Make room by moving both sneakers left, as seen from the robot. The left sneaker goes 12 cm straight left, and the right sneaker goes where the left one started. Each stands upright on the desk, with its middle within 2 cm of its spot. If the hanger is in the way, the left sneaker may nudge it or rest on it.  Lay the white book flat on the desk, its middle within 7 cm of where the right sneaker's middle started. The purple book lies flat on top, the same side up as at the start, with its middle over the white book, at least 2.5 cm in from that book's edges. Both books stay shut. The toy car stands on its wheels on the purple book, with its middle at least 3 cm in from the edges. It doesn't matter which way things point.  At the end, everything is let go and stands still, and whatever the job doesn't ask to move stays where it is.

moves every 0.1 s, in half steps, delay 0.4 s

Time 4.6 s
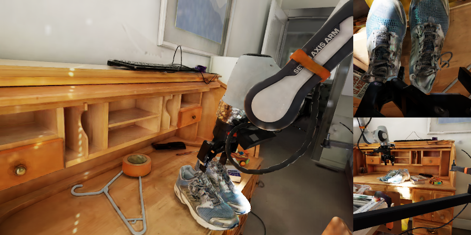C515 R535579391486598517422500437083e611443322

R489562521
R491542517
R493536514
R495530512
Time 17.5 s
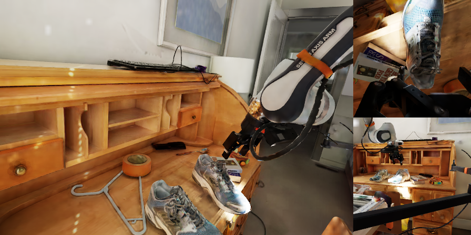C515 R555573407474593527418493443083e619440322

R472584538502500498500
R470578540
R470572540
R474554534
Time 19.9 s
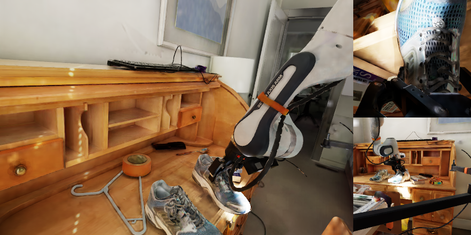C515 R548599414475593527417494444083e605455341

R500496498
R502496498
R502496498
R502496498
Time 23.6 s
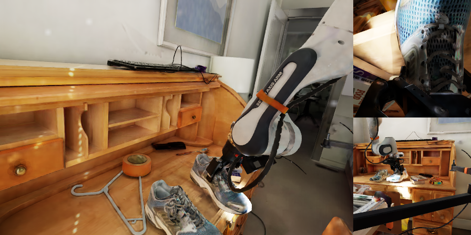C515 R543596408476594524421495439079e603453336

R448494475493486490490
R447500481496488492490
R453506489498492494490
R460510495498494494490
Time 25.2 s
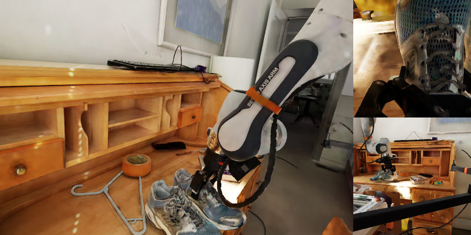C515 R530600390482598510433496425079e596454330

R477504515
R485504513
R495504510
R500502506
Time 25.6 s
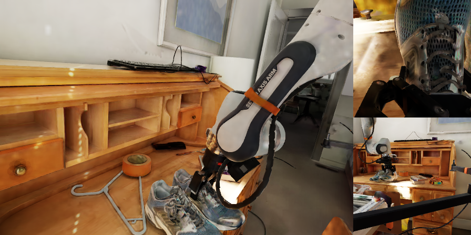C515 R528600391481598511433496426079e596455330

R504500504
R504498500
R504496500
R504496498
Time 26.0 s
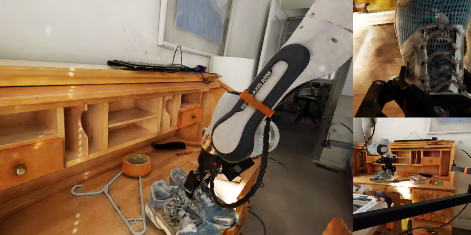C515 R526601393481598512433496426079e594456331

R502496498
R502496496
R502496496
R502496496
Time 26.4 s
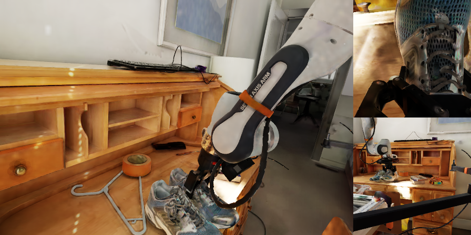C515 R526601393482598512433496426079e594456331

R502496498
R504496498
R504496498
R504496498
R504496498
R504498498
R504498498
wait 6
R500500500500498500514
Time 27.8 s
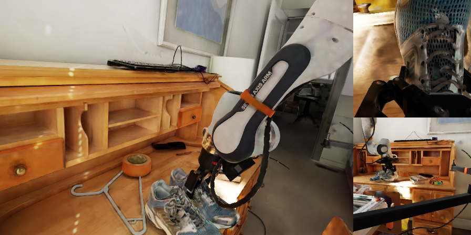C515 R527601393482598512433496426079e594456331

R500500500
hold
R500502500
R502506500
R504508498
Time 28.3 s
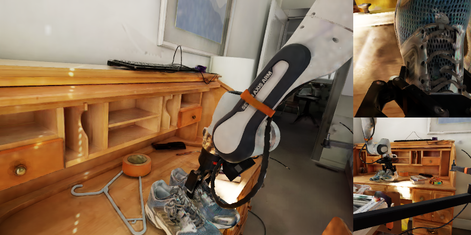C515 R527601393482598512433496426082e594456330

R504510498
R502508498
R502508498
R500508500
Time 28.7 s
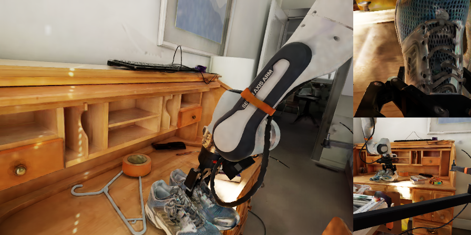C515 R526600393481597513433497426083e595455330

R500506500
R500506500
R500506502
R504482498
R506460498
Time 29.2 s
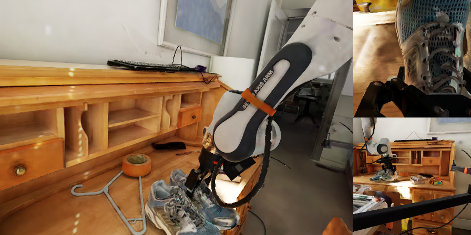C515 R527600393481597512433496426083e595455330

R512434493
R515410491
R523386485
R527372478
R541366487498498498500
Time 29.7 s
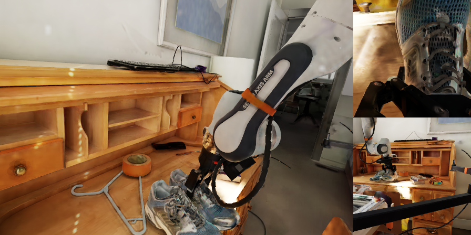C515 R527599393481598512434497425083e596454329

R556368498498494496500
R568408522498488494500
R573446539498480494500
R573482551497476492500
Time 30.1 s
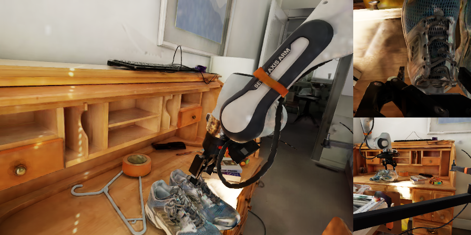C515 R529584394482598512435497424083e604448325

R568502560496476492500
R560508562496476492500
R548508567496476494500
R541510572496476494500
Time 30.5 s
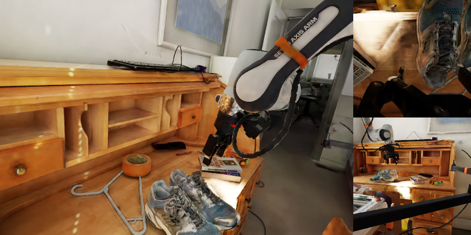C515 R540574400484598510442499418083e612442322

R539514576494476496500
R537516578494476496500
R537518580496478496500
R537520580496478496500
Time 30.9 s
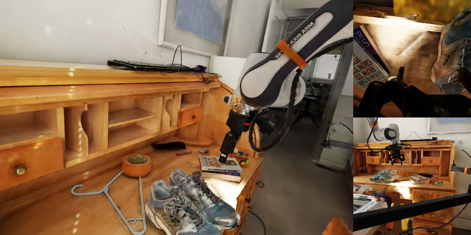C515 R552576409489599508454502411083e614443326

R535520578496480496500
R535522578496480496500
R535524580496482496500
R535524580496482498500
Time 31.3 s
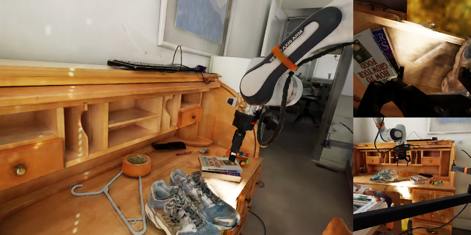C515 R561579420492600505465502406083e613446332

R535526582496484498500
R535528582496484498500
R533528582498484498500
R529528578498484498500
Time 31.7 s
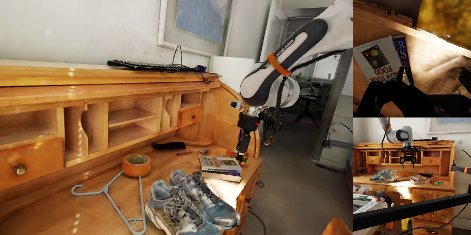C515 R570582430495600503476502403083e613450339

R523524571498486498500
R516520563498488498500
R509514554498490500500
R503508544498492500500
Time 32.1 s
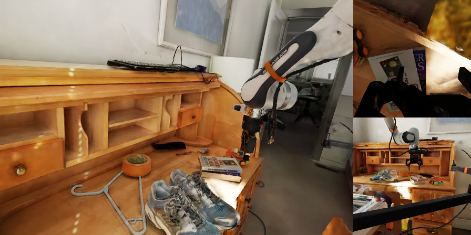C515 R579587441497600502484501401083e613455346

R498506538498494500500
R494502532
R492502531500496500500
R492500527
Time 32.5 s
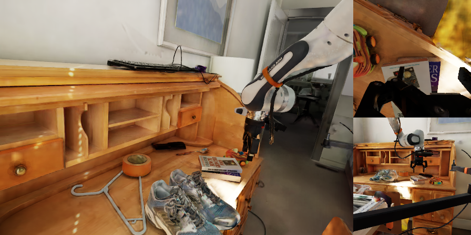C515 R585591448499600501490500401083e613459351

R494500526500496500500
R496500524
R494500524500496500500
R491498519
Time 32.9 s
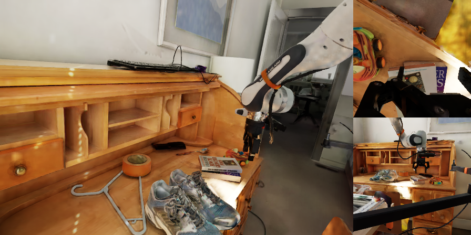C515 R586592451499600500492500400083e613462354

R487496515
R485494511
R483492511
R483492511
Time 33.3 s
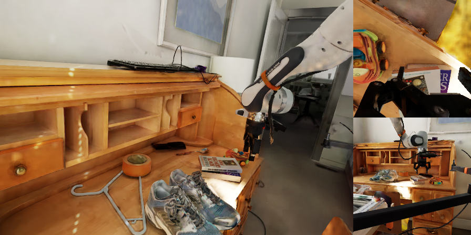C515 R588593453499600500493500400083e613463355

R485494509
R488498505
R494500502
hold
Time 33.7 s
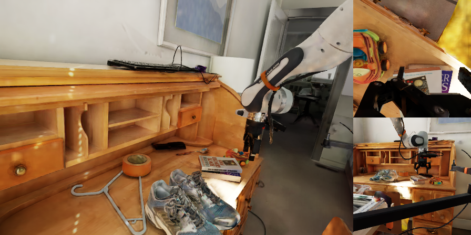C515 R587592453499600500493500400083e613463355

hold
hold
hold
hold
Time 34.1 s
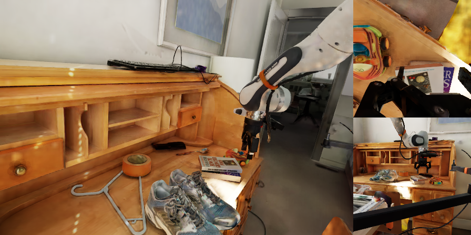C515 R586592454499600500494500400083e613464356

R506522498500500500463
R510544495500500500463
R514566495500500500466
R516582497502500500476
R514582501502500502485
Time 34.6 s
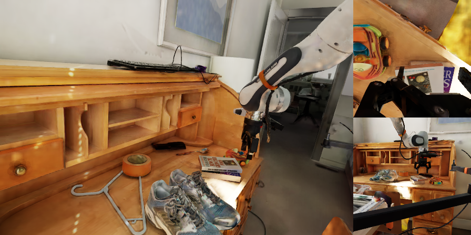C515 R586592454499600500494500400080e613465356

R510576503504500504495
R504562506504500506500
R497552508504500506500
R485538509502500506500
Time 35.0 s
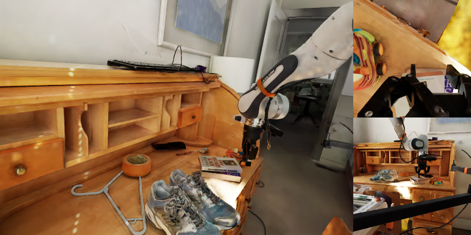C515 R588602452501600498494498400045e611468359

R475530512503500508500
R465518512504500508500
R459512513504502508500
R455506513504500506500
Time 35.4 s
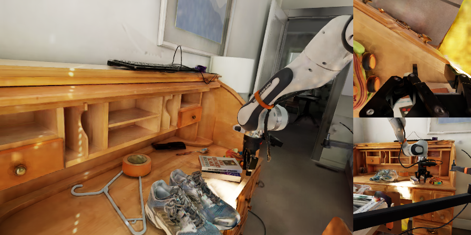C515 R589611452503600498494499400045e610473361

R451504515504500506500
R447504513502498504500
R443504514502496504500
R441504512500494504500
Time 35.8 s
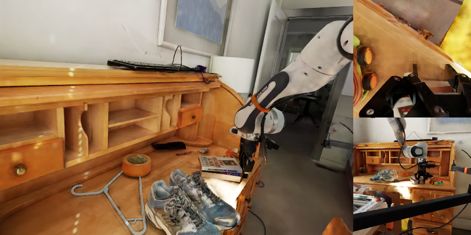C515 R585613452501600499496499400045e609475362

R439504510500494504500
R440504510500494502500
R443504512500492502500
R456504509
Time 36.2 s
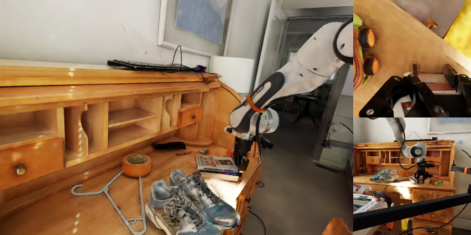C515 R579613454501600500499500400045e607477363

R460504509
R464504508500496502500
R466504508500494500500
R470504506
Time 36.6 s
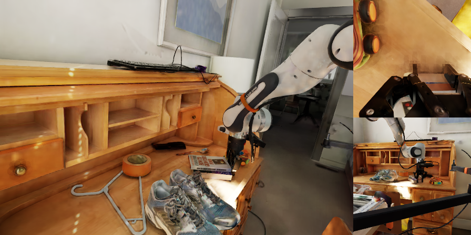C515 R571613455500600500503500400045e605480363

R472504506
R472504506
R472502506500496502500
R470502506
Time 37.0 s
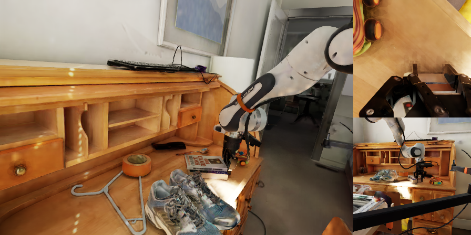C515 R568613456500600500505500400045e604482363

R474502506
R480502503
R484502503
R488502503
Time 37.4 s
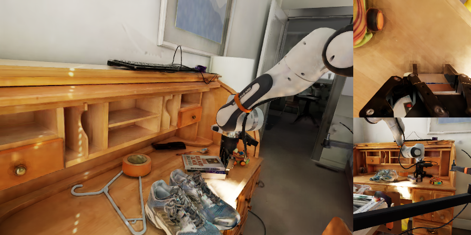C515 R565613456500600499507499400045e603483364

R488502501
R490502501
R490502501
R494502500
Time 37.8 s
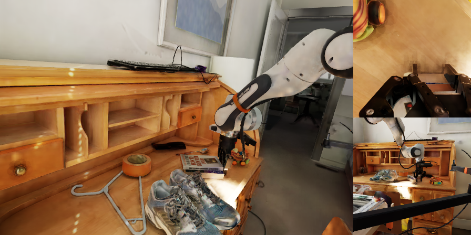C515 R564613457499600499507499400045e602484364

hold
hold
hold
R512484501500500500537
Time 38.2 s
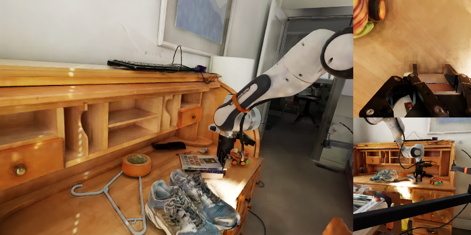C515 R562613457499600500508500400045e602484364

R520468503500500500537
R522444503502510500535
R524420498502520500525
R522404493500528502516
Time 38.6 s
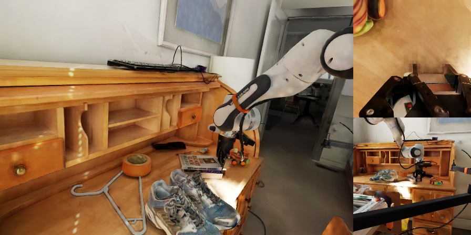C515 R562613457499600499508500400048e603484364

R521398485500534500507
R515408481500538502500
R509422477500542502500
R497446478500546502500
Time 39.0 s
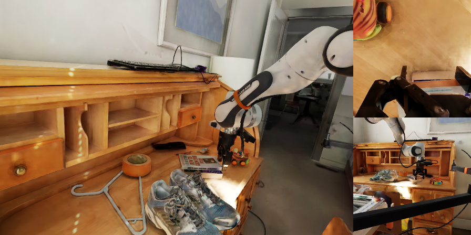C515 R562607460498600501500501400083e604481363

R485466479500550502500
R479478481500552504500
R475482486500554504500
R476482494502554504500
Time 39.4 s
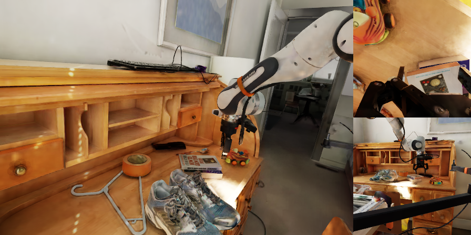C515 R562596461497600504480503402083e604476360

R474480502502554506500
R470480508504554506500
R469482512504554506500
R469486514504554504500
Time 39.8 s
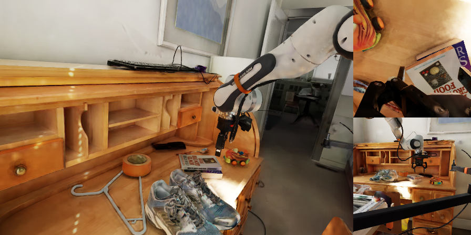C515 R557594459497600505455503411083e601475358

R467490514504554504500
R467490514504554504500
R467490514502552504500
R467488514502552504500
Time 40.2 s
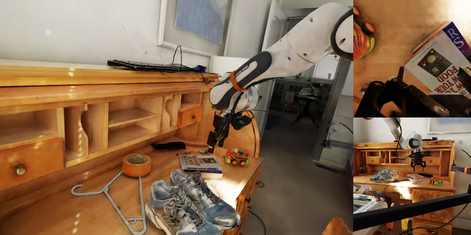C515 R552591460496600507433503426083e598475356

R467488516502552506500
R467488516504552504500
R469488516502550504500
R477490513502538502500
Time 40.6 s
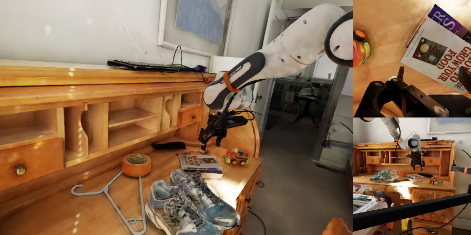C515 R546591461497599510416503446083e594478355

R481490511502532504500
R485490511502528502500
R487490511502528502500
R489488509500524502500
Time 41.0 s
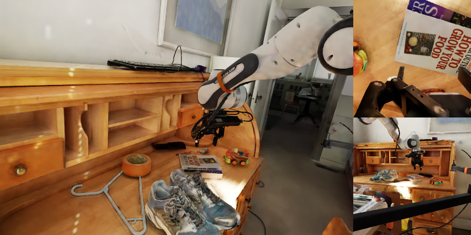C515 R541590463498599513405502468083e591481354

R487488509500524502500
R487488509500524502500
R491490509502518502500
R494492506502512502500
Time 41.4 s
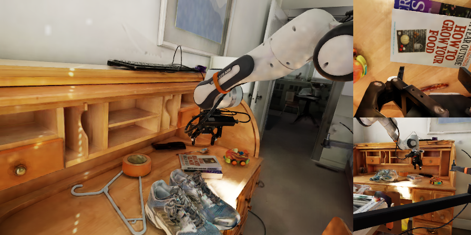C515 R539589464499599514402501481083e589483354

R498492504500506502500
R500492502
R502490504
R502490502
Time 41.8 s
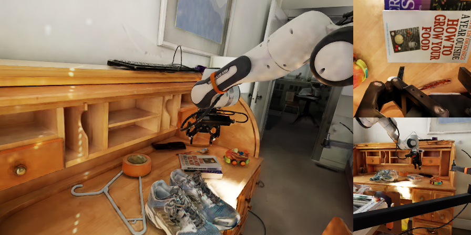C515 R537589465499599515400501490083e588485354

R502492502
R502496500
R500498498
hold
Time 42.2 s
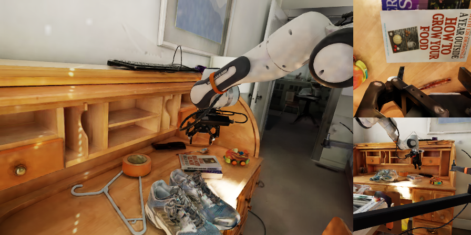C515 R537588465499599515400500492083e588485354

hold
hold
hold
hold
